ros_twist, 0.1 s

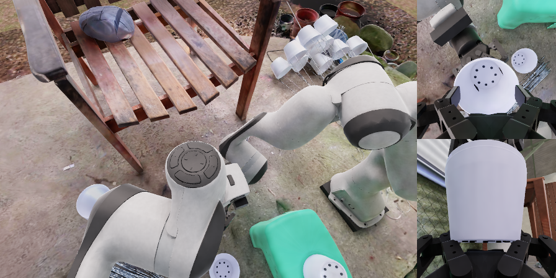R 119 129 278, -40 77 49, 89 46 -2, 62. L 129 106 369, 0 -4 -100, -99 13 -1, 78. Camera 18 156 969, 42 -22 -88, -45 -89 0

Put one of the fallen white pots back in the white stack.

right_twist: {linear: {x: 0.000, y: 0.000, z: 0.000}, angular: {x: 0.00, y: 0.00, z: 0.00}}
right_gripper: {position: 0.062}
left_twist: {linear: {x: 0.007, y: 0.002, z: 0.002}, angular: {x: 0.00, y: 0.00, z: 0.00}}
left_gripper: {position: 0.078}
